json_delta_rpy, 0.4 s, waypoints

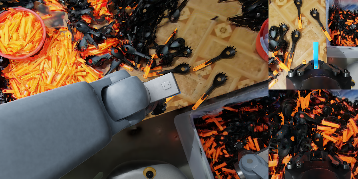R 303 -436 -293, 16 -30 -94, -87 -49 1, 30. L 490 -8 111, 14 -38 -91, -94 -34 0, 12. Camera 407 82 736, 17 0 -99, 1 -100 0

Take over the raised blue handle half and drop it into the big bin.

{"right": {"position": {"x": 16.1, "y": 21.5, "z": 89.6}, "rotation": {"roll": 0.7, "pitch": -1.4, "yaw": 24.5}}, "left": {"grip": 0.00}}
